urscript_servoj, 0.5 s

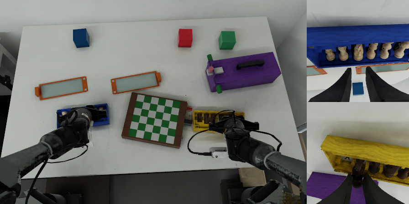R joints 33 80 -20 -70 30 -84, 249 -262 48, 56 -20 -81, 8 98 -19, 15. L joints -33 88 -31 62 26 87, 292 217 57, 56 13 -82, -11 99 8, 20. Camera 0 -1 853, 37 -1 -93, -3 -100 0
servoj([0.5775, 1.3970, -0.3501, -1.2140, 0.5201, -1.4738]) # right
rq_move(213) # right
servoj([-0.5765, 1.5296, -0.5467, 1.0803, 0.4552, 1.5156]) # left
rq_move(198) # left

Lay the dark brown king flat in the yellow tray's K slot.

servoj([0.5860, 1.4422, -0.3436, -1.2586, 0.6499, -1.4735]) # right
rq_move(255) # right
rq_move(200) # left
